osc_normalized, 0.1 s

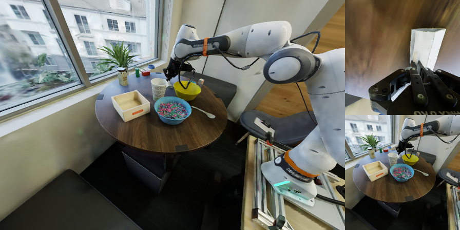R 826 -129 27, 28 -2 -96, 47 88 12, 8. Camera 410 529 374, 33 -67 -66, -83 -54 13

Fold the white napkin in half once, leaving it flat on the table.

[0.001, -0.002, -0.004, 0.000, 0.000, 0.000, 1.00]
